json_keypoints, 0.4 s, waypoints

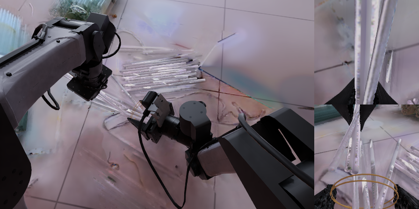R 344 28 52, 51 81 -28, 84 -54 -2, 61. L 408 161 60, 10 23 -97, 85 -52 -4, 14. Camera 122 -7 581, 42 -3 -91, -3 -100 2
{"right": {"points": [283.0, -68.9, 85.9, 310.3, 50.2, 52.7, 378.6, 6.7, 51.5]}, "left": {"points": [396.0, 132.7, 175.8, 422.1, 152.0, 59.0, 393.1, 169.8, 60.4]}}

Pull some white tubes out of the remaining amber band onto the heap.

{"right": {"points": [275.3, -63.8, 85.9, 306.1, 53.0, 51.6, 368.3, 12.7, 50.2]}, "left": {"points": [405.8, 143.7, 185.4, 435.4, 156.2, 68.6, 417.0, 182.7, 71.3]}}
